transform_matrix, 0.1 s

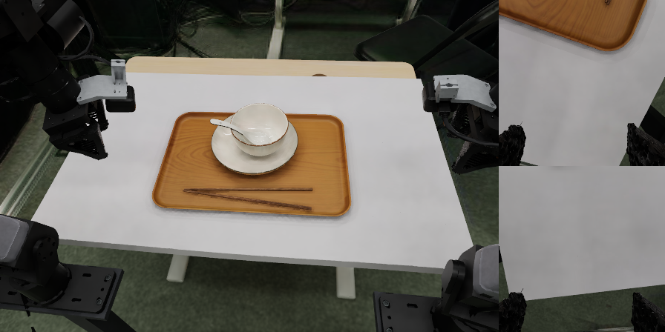R 215 -316 149, 3 27 -96, 99 -13 -1, 70. L 207 254 145, 5 -17 -98, -94 -34 1, 70. Camera -167 -67 560, 62 12 -78, 11 -99 -6
right matrix: 0.133 0.991 0.026 0.215 0.953 -0.135 0.273 -0.316 0.274 -0.011 -0.962 0.149; gripper: 0.070
left matrix: 0.340 -0.939 0.055 0.207 -0.923 -0.345 -0.172 0.254 0.181 0.008 -0.984 0.145; gripper: 0.070

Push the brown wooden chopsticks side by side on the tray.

right matrix: 0.132 0.991 0.025 0.215 0.953 -0.133 0.273 -0.315 0.274 -0.012 -0.962 0.149
left matrix: 0.321 -0.945 0.060 0.204 -0.927 -0.326 -0.186 0.264 0.195 0.004 -0.981 0.156
